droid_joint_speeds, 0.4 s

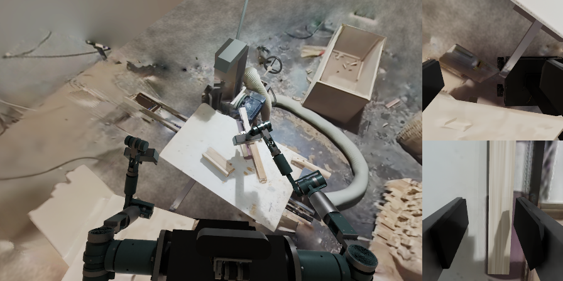R joints -40 91 56 -56 21 85 13, 627 -122 115, 25 8 -96, 28 -96 0, 38. L joints -110 -87 102 -115 -10 132 -17, 436 421 183, 3 -2 -100, -1 -100 2, 80. Camera 50 49 1239, 46 2 -89, 6 -100 0

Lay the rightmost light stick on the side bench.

[-0.29, -0.27, -0.13, -0.87, 0.36, -0.12, -0.41, 0.55, 0.00, 0.00, 0.00, 0.00, 0.00, 0.00, 0.00, 0.00]
